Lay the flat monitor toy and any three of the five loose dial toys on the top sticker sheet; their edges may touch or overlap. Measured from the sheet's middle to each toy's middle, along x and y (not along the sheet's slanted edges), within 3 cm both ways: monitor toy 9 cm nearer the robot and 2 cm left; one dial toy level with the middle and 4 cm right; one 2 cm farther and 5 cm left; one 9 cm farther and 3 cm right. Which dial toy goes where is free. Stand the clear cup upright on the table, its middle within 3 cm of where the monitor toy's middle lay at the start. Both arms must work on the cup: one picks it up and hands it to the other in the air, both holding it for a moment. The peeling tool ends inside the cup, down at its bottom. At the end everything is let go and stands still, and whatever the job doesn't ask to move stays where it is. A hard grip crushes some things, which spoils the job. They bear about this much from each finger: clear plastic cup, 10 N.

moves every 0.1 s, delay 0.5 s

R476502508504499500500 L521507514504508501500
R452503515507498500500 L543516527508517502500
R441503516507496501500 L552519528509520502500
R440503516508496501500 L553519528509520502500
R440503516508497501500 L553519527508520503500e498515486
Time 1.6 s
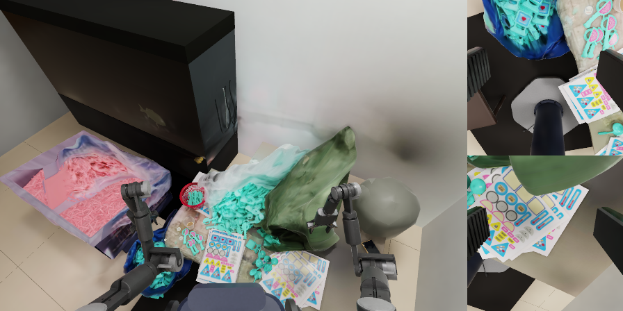C549 R596801379500600494600500503074e620767328 L384787379498600497573503568075e408764335

R440503516508496501500e472500506 L552520527508520503500e488515490
R441502515508496501500e475498506 L546521527508520504500
R443503515508496501500 L548520527508519503500
R441503516508496501500 L550519528509519503500e487506498
R441503515507497501500 L550520527509519503500e479504503
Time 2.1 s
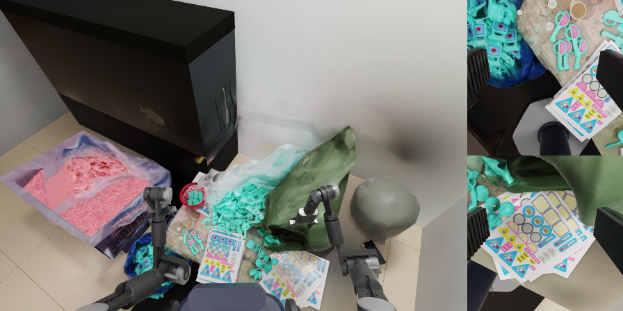C549 R569804388499600508600500506074e605770331 L409794397496598518591497540075e415769329

R440502514508497501500 L524513514504511503500
R440502514508496501500 L504506501
R440502514507496501500e469492504 L501502499e485498506
R441502514507497501500e470490504 L501502498e481497508
R466500507504498500500 L497502500
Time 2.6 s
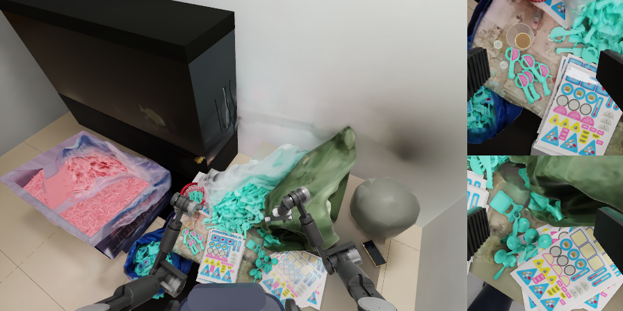C549 R539806398497597523599501511074e589770333 L435802415499593537600499504075e410773326

R489499499 L501502499
R499499499 L503501498
L501501499
hold
hold
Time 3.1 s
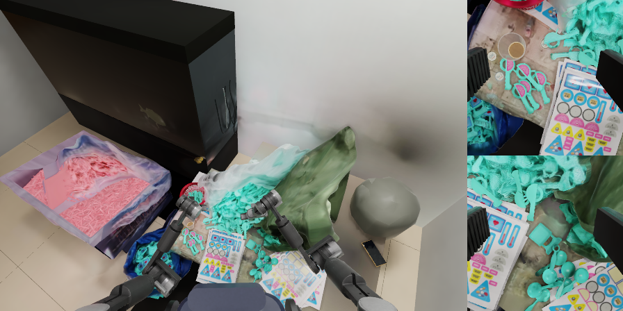C549 R512808405494593535599500516074e575768333 L435804415498593537600501502075e404773328

hold
hold
hold
hold
R500526496501488500500 L512522503502500500492
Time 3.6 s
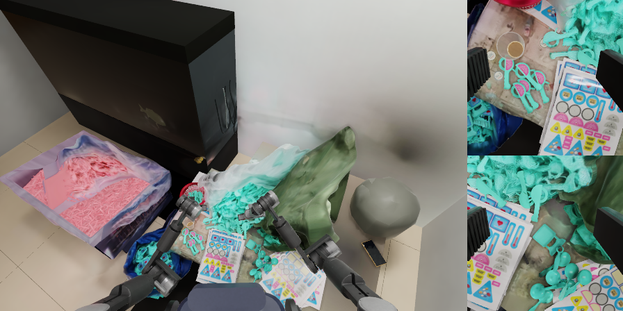C549 R512808405494593535599500516074e575768333 L436805415499593536600500502075e404773327

R501552492501476500500 L524544507503500500492
R508566488499475499500 L526555504502500501494
R509566488499475499500 L527554504503500500500e494508491
R509566488500475499500 L527554504503501500500e492505495
R509565488500475500500 L522554506503501502500
R509565488499475499500 L525554505503500501500
R508565489499476499500 L527554505503501501500
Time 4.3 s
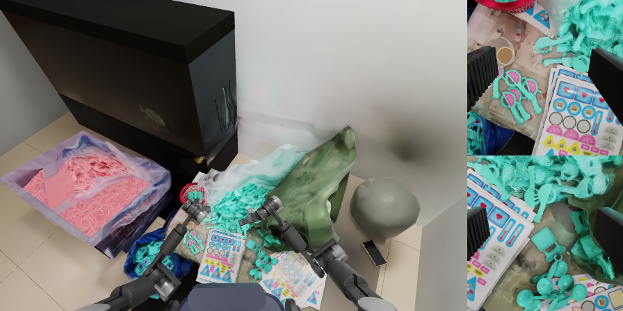C549 R510820404485592535592500539074e582772329 L442815419499591541600500503066e404776325

R506558492499484500500 L526553504503501501500e511495505
R505553495499493500500 L526553505503500500500e513491509
R503531497 L515550504
R500509496 L508547501
L504526500
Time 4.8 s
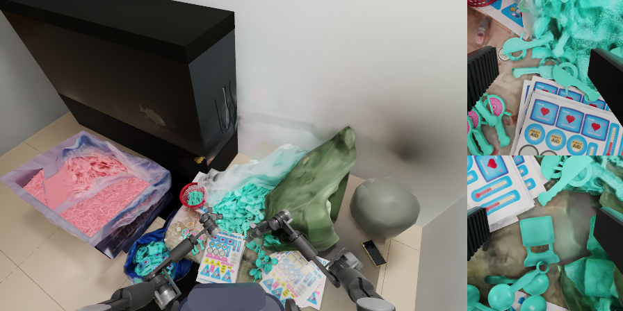C549 R512857399469592523557499582074e596778322 L458846424499588548600500502065e407778321

L501505499
hold
hold
hold
R497510500 L498512502497503496500
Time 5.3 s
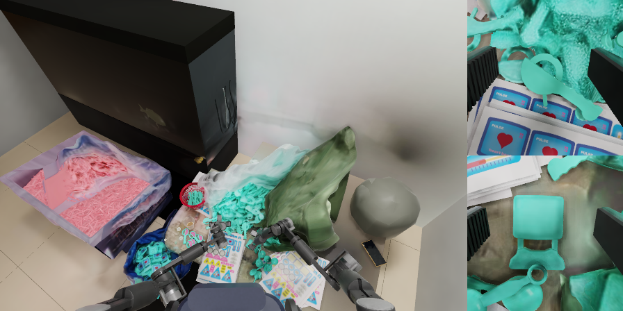C549 R514872396468593520552500586074e595779320 L466870425499587550600500502065e414776323

R494520500 L496523504494505492500
R494520498 L493523504497502495500
R496516498 L496520503
R498516499 L500512499e503493508
R500516499 L500503499e499495507
R500509498 L499499502
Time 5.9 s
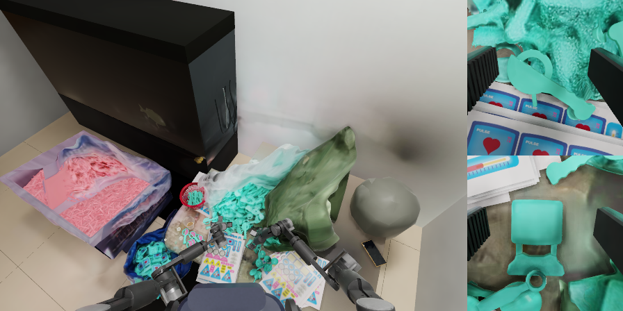C549 R513875397467592520552499586074e594779320 L467875426507588546600493497065e414775324

R499503499
hold
hold
hold
R500502499 L500502500
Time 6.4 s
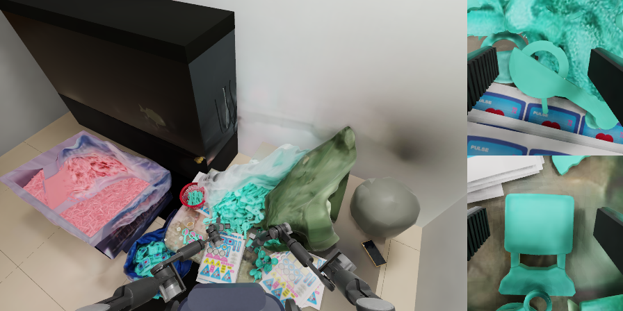C549 R512882397468593520551499586074e590780320 L466880426508588546600492497065e414772327

R500502500 L500502500
R500502500 L499502500
R500502500 L500502500
R500502500 L500502500
L500502500
L500502500
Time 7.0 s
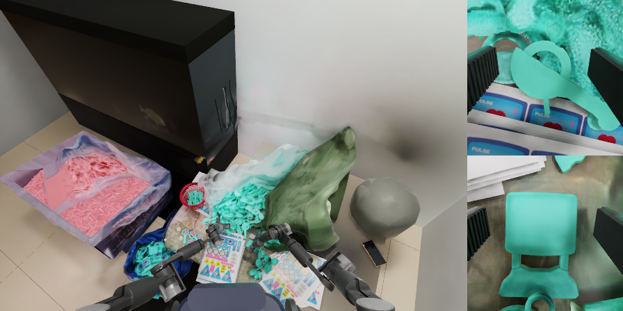C549 R512883396468593520551499586074e589780320 L466880426508588546600492498065e414772327

L500502500
L500502500
L500502500
L500502500
L500502500
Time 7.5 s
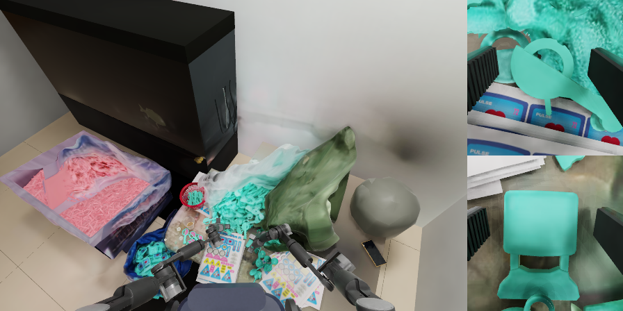C549 R512884397468593520551499586074e589780320 L466881426508588546600492497065e414772327

L501502500
L500502500
L500500500
L500500500
hold
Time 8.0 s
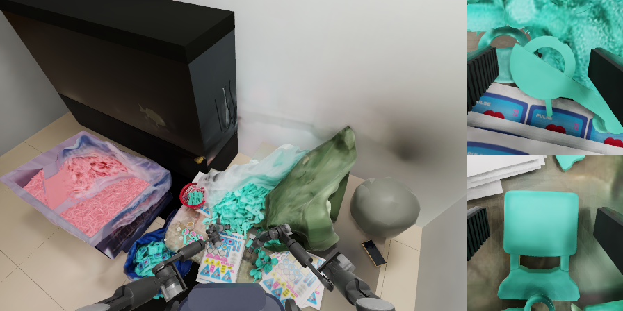C549 R512884397468593520551499586074e589780320 L466883426508588546600492497065e415771328

L500499499
L499499499
hold
hold
R500500500500500500495 L500497498500500500495
R500500500500500500495 L500495497500500500495
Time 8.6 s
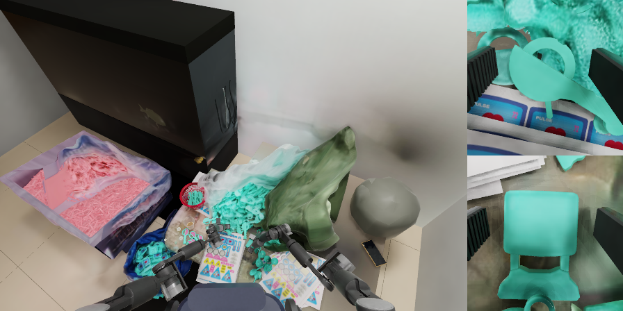C549 R512884397468593520551499586074e589780320 L466882427508588546600492497066e415771328

R500500500500500500494 L500498498500500500494
R500500500500500500494 L500500500500500500494
R500500500500500500494 L500500500500500500495
R500500500500500500494 L500500500500500500494
R500500500500500500494 L499500500500500500494
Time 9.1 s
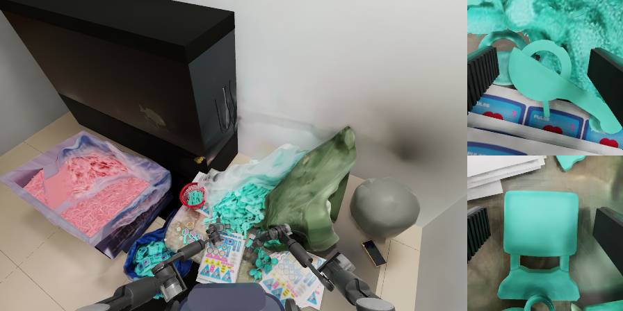C549 R512884397468593520551499586070e589780320 L466881426508588547600492498061e414772327

R500500500500500500494 L500500500500500500494
R500500500500500500494 L500500500500500500494
R500500500500500500494 L500500500500500500494
R500500500500500500494 L500500500500500500494
R500500500500500500494 L500500500500500500494
